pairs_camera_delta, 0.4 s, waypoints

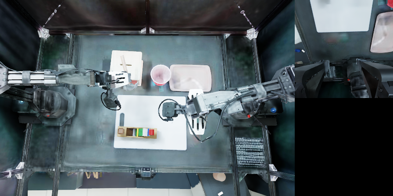R 188 64 712, 20 22 95, 5 -98 21, 51. L -90 -89 833, 45 -6 89, 89 -5 -46, 13. Camera 974, -1 -23 -97

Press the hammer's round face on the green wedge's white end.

R: position x=+0 y=+0 z=+0 grip=+1 | L: position x=-17 y=-50 z=+10 rotation rx=-7.8 ry=-11.4 rz=-3.0 grip=-13
